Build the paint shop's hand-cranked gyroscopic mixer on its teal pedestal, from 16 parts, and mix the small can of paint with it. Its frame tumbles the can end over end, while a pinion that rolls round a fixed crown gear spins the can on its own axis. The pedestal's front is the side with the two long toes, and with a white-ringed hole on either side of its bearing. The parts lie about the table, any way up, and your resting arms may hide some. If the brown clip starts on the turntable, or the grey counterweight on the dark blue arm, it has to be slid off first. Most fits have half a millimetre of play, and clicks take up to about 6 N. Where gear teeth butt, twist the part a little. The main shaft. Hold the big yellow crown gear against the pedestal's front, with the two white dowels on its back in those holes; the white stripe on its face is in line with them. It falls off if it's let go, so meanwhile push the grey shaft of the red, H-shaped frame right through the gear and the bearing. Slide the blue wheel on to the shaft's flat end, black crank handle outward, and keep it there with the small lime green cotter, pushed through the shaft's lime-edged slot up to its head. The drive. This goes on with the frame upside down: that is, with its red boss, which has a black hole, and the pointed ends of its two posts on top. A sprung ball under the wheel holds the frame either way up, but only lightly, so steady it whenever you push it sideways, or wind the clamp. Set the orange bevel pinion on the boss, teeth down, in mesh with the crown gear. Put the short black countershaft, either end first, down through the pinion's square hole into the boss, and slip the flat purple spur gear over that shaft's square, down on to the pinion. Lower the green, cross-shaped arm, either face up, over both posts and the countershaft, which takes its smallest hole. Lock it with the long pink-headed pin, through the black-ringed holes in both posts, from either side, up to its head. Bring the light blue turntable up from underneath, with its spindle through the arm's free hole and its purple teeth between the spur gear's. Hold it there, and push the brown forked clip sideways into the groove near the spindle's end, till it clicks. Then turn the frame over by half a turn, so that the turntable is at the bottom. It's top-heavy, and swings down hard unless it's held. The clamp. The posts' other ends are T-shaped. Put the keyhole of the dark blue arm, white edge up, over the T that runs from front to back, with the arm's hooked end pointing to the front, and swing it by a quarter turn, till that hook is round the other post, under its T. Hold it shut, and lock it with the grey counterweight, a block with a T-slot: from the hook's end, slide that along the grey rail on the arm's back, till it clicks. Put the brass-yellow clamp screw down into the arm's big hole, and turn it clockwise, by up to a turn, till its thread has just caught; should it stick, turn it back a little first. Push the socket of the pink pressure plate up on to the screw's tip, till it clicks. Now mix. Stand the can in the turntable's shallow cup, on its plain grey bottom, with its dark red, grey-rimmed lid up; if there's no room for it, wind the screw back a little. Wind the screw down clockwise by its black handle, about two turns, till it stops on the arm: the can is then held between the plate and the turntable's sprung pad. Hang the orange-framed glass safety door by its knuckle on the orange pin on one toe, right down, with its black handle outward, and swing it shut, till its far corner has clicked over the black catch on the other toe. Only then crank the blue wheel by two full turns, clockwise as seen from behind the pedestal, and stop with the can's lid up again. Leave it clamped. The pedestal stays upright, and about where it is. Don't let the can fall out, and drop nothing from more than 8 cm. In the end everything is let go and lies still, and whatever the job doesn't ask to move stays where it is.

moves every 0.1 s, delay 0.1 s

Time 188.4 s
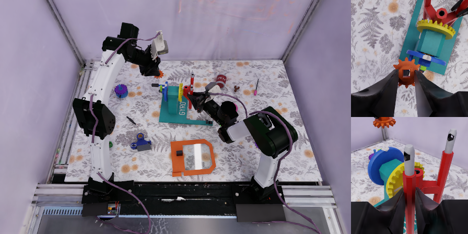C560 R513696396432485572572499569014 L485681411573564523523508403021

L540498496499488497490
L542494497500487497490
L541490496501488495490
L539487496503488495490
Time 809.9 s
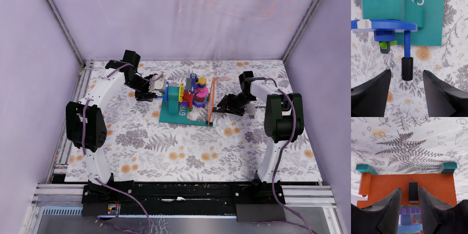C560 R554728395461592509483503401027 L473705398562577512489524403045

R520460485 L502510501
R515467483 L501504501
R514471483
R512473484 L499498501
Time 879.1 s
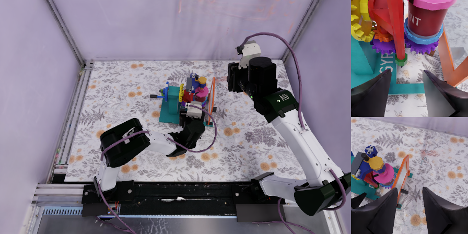C560 R550657385480540589597496524038 L517716383513518597599501487044

R499507502 L491498488500497503500
R499504502 L491497489500497503500
R500503502 L492495488500497502500
R500502501 L493493488500497502500
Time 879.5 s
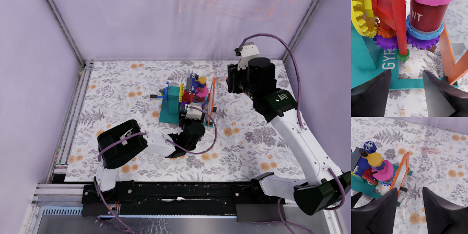C560 R550658385479541589597496525038 L516716381512519597599502487044

L492492488500497502500
L492494489500497502500
L491497492500497502500
L492500494500497502500
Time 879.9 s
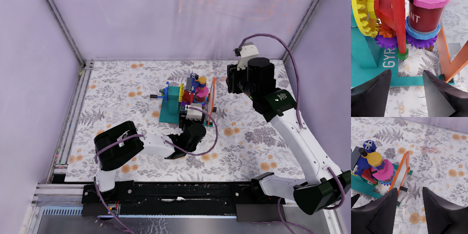C560 R550659385479542588597496525038 L516713378512519597599501487044

L492502495500497502500
L492501496500498502500
L493501496500498502500
L494500496500498502500
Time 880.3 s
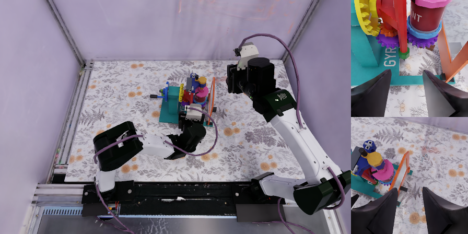C560 R550659385479542588597496525038 L515714378511519597599502488044

L497498497
L498498499
L499499500
hold
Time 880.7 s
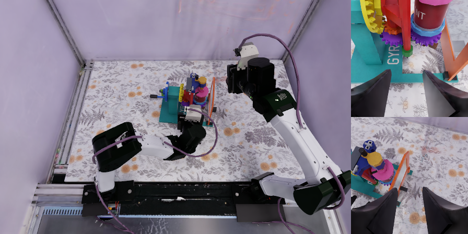C560 R550659385479542588597496525038 L514713377510519598599503489044

hold
hold
hold
hold
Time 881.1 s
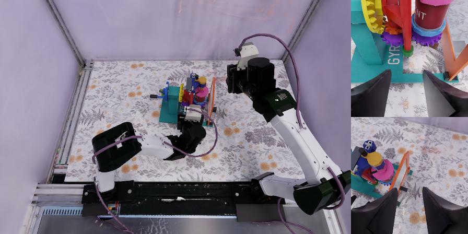C560 R550659385479542588597496525038 L514713377510519598599503489044

hold
hold
hold
hold
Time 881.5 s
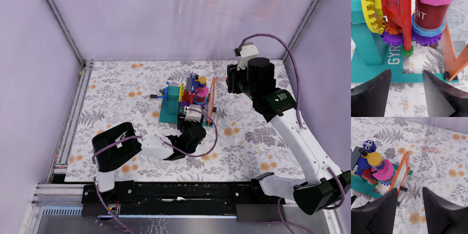C560 R550659385479542588597496525038 L514713377510519598599503489044

hold
hold
hold
hold
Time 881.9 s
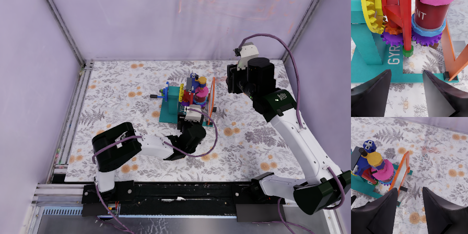C560 R550659385479542588597496525038 L514713377510519598599503489044

done
